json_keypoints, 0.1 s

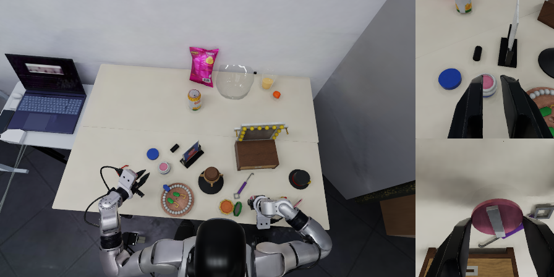R 202 -159 52, 26 4 -97, -16 99 0, 46. L 257 283 173, 77 -48 -42, -52 -85 0, 16. Camera 56 42 1001, 40 2 -92, 7 -100 1
{"right": {"points": [171.0, -164.1, 167.7, 206.8, -191.8, 51.8, 196.5, -126.5, 51.9]}, "left": {"points": [164.2, 340.4, 223.7, 247.7, 268.2, 173.4, 266.3, 298.6, 173.3]}}

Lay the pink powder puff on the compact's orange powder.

{"right": {"points": [182.3, -158.9, 168.5, 214.8, -163.0, 52.6, 210.7, -142.5, 52.6]}, "left": {"points": [164.2, 340.5, 223.6, 247.2, 267.4, 173.4, 266.8, 299.4, 173.3]}}
